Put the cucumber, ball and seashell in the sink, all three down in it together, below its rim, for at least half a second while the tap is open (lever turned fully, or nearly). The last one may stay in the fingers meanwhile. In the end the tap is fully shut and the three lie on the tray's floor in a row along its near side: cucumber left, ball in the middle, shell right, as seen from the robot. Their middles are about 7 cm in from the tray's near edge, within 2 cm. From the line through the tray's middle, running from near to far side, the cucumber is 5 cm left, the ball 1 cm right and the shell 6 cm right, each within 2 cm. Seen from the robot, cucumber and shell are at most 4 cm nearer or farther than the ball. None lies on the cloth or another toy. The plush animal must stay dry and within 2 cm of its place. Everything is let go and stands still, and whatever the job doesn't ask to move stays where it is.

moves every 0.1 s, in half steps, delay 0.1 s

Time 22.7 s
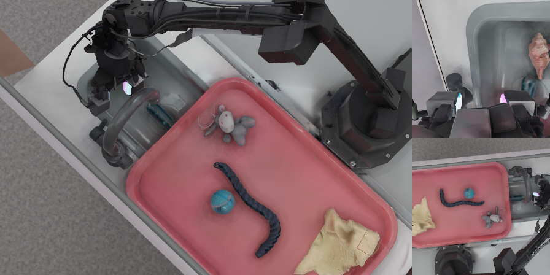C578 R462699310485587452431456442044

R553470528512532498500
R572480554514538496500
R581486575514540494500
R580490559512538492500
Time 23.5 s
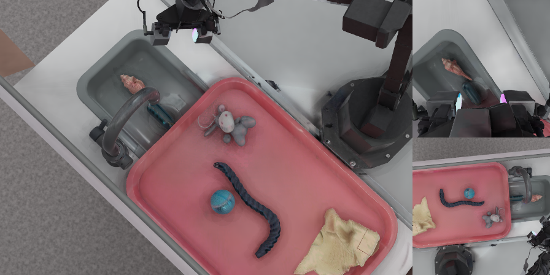C578 R490695332478595480404475487044

R523490367510530492500
R520490341506526490500
R522490337506526490500
R526490339506524488500
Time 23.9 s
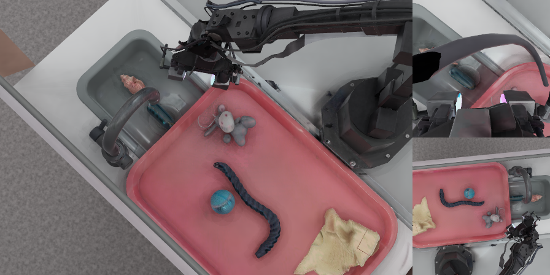C578 R496695312483598492403485518044

R530490339505524484500
R532492339503524482500
R530494337501524484500
R525494355500520488500
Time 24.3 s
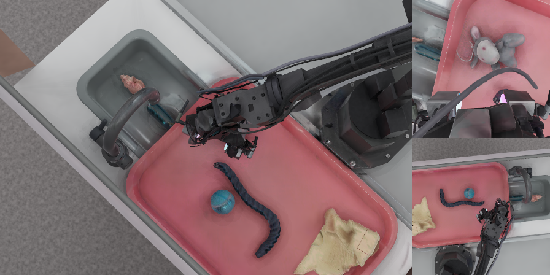C578 R501694285493600498411495545044

R528500373500514488500
R521512409498508492500
R512522436496504496500
R511516458
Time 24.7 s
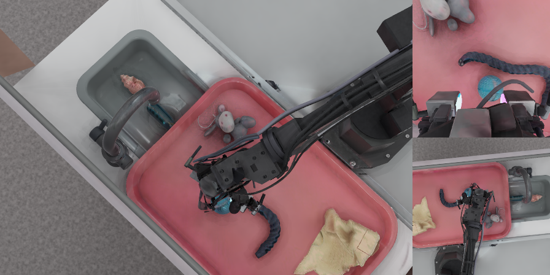C578 R503695269500600500419500558044

R509504466496496500500
R507498470494494500500
R507496470494494500500
R507496472496492500500
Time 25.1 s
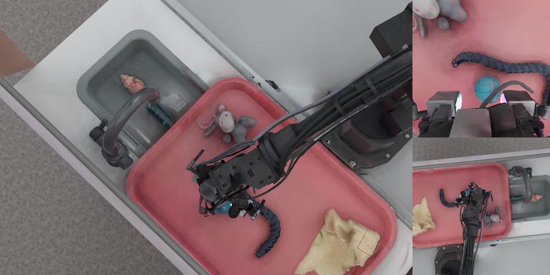C578 R504697268501600500420501561044

R507496472498492500500
R505498478498494500500
R506500488
R502500496
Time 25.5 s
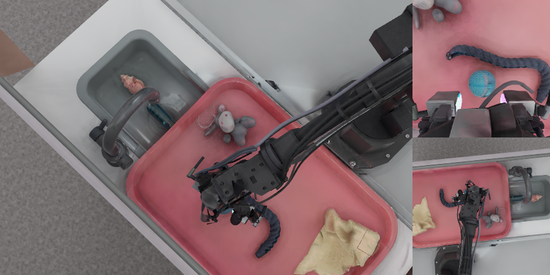C578 R504696265501600498419502559044

hold
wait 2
R504520504
R508540508502500498500
R508546508
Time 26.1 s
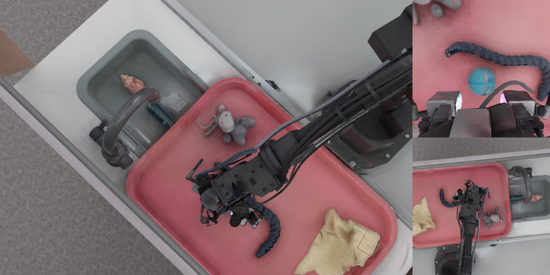C578 R503697264499600497419501558044

R508546510
R504540508
R504538508
R504526508502500500495
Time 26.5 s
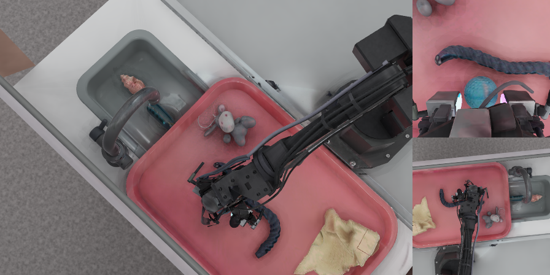C578 R504705264500600497419501558044

R504512506502500498495
R502504504502500500492
R502502506502500500492
R502502506502500498492
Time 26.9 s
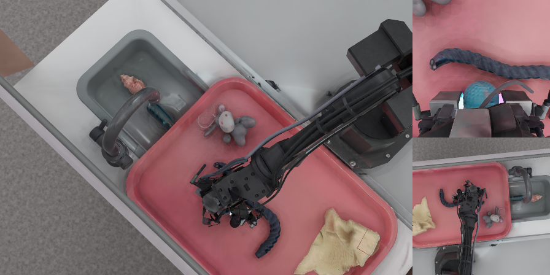C578 R504707264500600498419502558037

R502502506502500498492
R502502504500500500492
R502502502500500500492
R502502502502500500492
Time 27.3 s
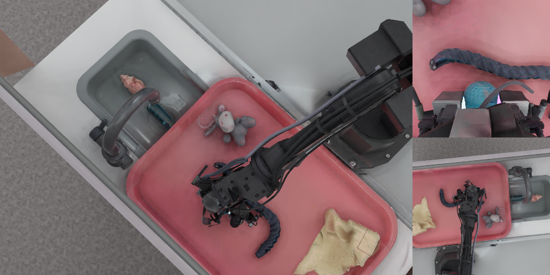C578 R504707264500600498419502558032

R502500502500500500495
R500500502500500500495
R500500502500500500506
hold
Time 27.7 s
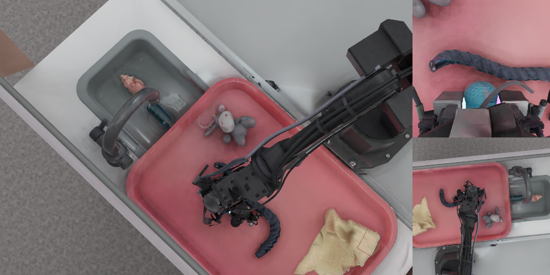C578 R505708265501600498419502558032

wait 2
R500468494
R498436490
R492428508
R481432523494502504500
R478454561496506502500
